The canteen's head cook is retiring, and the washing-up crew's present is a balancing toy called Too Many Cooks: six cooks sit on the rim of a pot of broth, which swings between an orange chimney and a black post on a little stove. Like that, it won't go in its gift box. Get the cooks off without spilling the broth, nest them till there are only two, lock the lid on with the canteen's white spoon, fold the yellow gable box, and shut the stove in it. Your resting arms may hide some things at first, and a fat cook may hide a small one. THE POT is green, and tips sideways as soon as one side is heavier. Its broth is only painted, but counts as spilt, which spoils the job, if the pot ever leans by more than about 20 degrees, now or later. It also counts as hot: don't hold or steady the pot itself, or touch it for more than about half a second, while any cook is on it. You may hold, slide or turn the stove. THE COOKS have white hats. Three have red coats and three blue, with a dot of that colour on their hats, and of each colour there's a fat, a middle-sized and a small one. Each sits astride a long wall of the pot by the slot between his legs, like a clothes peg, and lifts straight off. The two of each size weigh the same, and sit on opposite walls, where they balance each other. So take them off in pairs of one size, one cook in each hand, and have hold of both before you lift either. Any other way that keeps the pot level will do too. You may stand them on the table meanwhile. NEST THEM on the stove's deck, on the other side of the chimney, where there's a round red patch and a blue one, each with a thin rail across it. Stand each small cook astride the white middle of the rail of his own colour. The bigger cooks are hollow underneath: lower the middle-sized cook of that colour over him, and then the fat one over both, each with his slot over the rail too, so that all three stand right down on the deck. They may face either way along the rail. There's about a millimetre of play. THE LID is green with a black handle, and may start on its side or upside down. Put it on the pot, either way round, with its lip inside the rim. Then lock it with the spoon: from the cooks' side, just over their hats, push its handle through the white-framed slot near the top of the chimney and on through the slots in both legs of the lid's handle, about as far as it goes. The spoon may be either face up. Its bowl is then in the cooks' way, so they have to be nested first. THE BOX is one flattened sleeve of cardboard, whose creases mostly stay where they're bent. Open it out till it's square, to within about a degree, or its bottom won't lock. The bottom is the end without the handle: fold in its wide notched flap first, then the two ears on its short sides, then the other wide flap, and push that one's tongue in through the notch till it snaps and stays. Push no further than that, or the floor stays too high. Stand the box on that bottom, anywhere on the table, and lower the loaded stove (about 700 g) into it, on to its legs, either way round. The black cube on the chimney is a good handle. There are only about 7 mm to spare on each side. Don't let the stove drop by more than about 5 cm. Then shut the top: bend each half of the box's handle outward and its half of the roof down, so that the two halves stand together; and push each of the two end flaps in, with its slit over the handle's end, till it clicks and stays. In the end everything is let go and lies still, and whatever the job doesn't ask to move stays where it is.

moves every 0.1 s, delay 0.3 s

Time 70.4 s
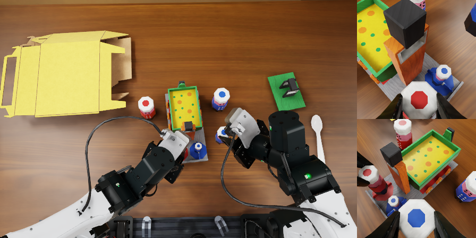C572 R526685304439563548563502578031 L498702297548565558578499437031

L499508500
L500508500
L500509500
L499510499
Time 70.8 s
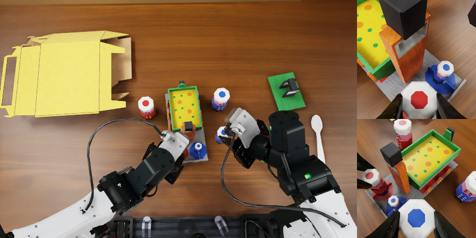C572 R526685304439563548563502578031 L498705297548565558577499437031

L499507499
L499505500
L500503500
L499503500
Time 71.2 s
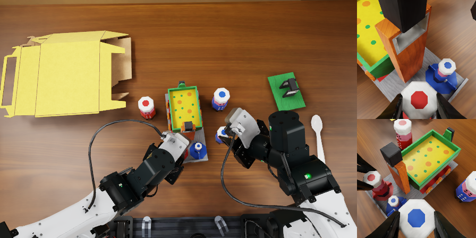C572 R526685304439563548563502578031 L498707297548566558577499437031

L499503500
L499503500
hold
hold
hold
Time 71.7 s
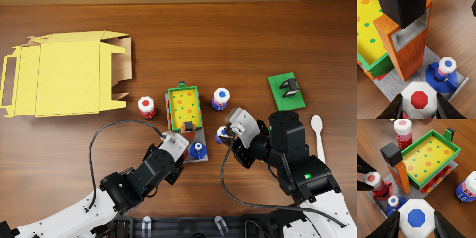C572 R526685304439563548563502578031 L498707297548565558577499437031

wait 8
R487500491499500501490 L499501500500500500514
R473500481497500502490 L500501500500500500509
R466504486496502502490
R468511498494506500490 L501496501
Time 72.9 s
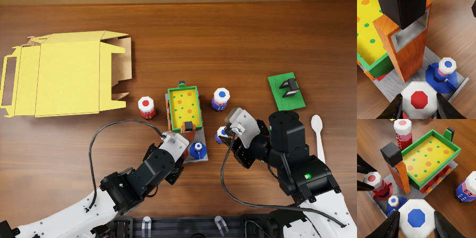C572 R525685303438563547562502579031 L498708297548565558577499437034

R482520507494509499490 L503481503502500497500
R493524510496509498490 L506468504504500495500
R502524509499508499490 L506460504504500494500
R503524507501506500490 L508454505505500493500
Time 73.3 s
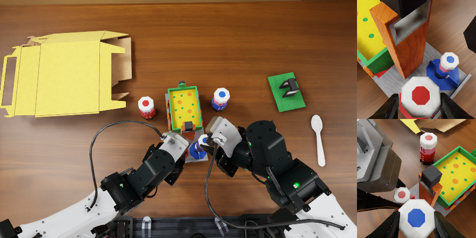C572 R513684298433560543556505583031 L497709296547567557577500437040

R504518504500504500490 L496453502505500494500
R505510502500504500490 L486452500505500495500
R504504502501503500490 L480455503506500495500
R503503502501503499490 L478460508506500496500
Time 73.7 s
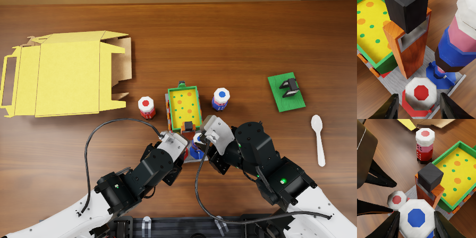C572 R511690300434560545560506580031 L495703295547567557577500437040

R503504502500503499490 L482470508505501497500
R504505503500504499490 L488474506504502497500
R503505503500503499490 L495476504504503497500
R503505502500503499490 L498477503504503497500
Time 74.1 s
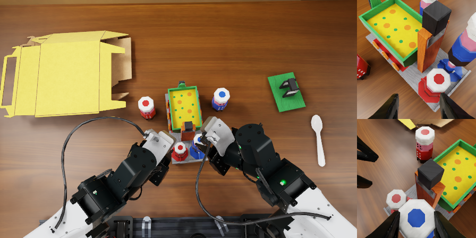C572 R511690300434559546560505580031 L486695296545566561580501440040

R503504502 L500487502502503498500
R502503501 L500496501500502499500
L501496501
L501496500
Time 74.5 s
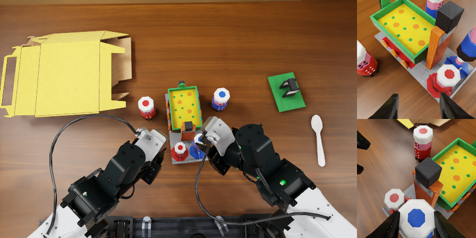C572 R512691301435560547562505579031 L484694296545566560579502439040

L501495501
L501495501
L501495501
L501494501
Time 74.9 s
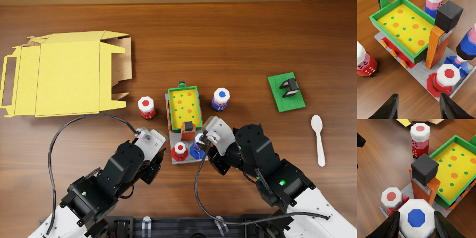C572 R512691301436560548562505578031 L484694296546566560578502438040

L501495501
L501495501
L501495501
L501495501
L501495501
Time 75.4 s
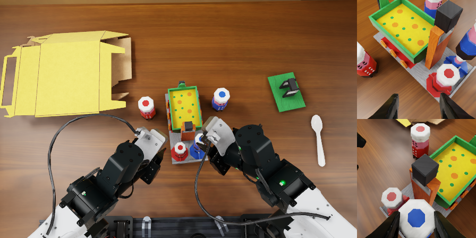C572 R512691301436560548562505578031 L484694296546566559578501437040

L501495501
L501496501
L500498501
hold
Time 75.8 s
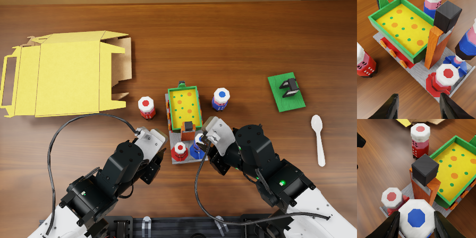C572 R512691301436560548562505578031 L484694296547566559578501437040

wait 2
R500502500499500499490
R499504501
R499506501498500498490
R499508501497500498490
R500509500497500497490
R500508500497500498490
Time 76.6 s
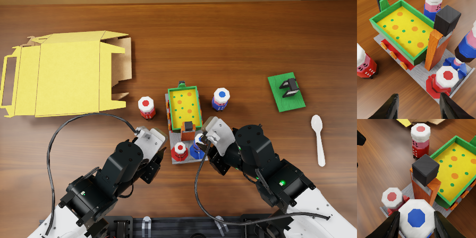C572 R512691301436560548562505578031 L484693296547565560578501437040

R500508500497500498490
R500509500497500497490
R501508501498500498490
R501506500
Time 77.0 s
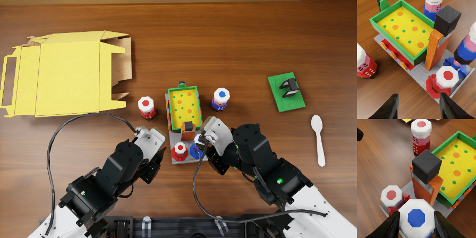C572 R512693301436562546562505578031 L484693296547565560578501437040

R501504500
R501503501
R501503501
R501503501
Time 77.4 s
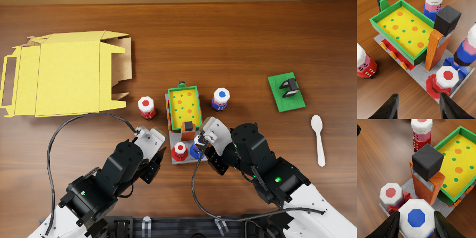C572 R512694301437563545562506578031 L484693296547565560578501437040

R501502501
R501502501
hold
hold
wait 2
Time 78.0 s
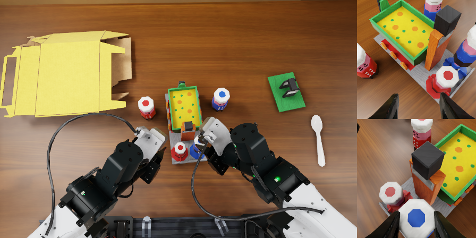C572 R512695301437564545562506578031 L484693296547565560578501437040

hold
R500503500499500499490
R500506500498500498490
R500507500
R500506500
R500505500
R500506500
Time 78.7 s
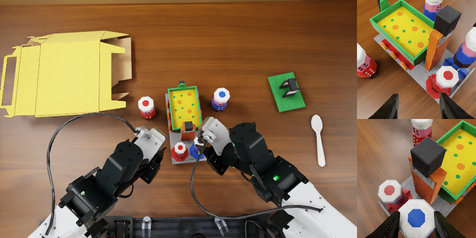C572 R512696301438565544562507578031 L484693296547565560578501437040

R501506500501500500490
R501506499
R501506499502500500490
R501505500
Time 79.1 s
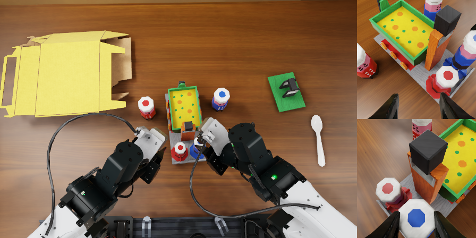C572 R512698301438565544562507578031 L484693296547565560578501437040

R501505500
R501504500502500500490
R501503499
hold
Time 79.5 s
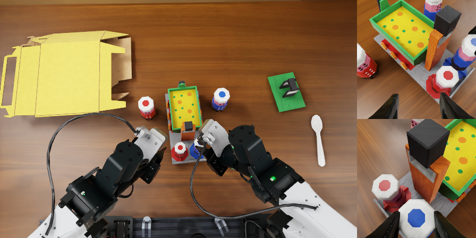C572 R512700301438565545562506578031 L484693296547565560578501437040

hold
hold
hold
R499498500
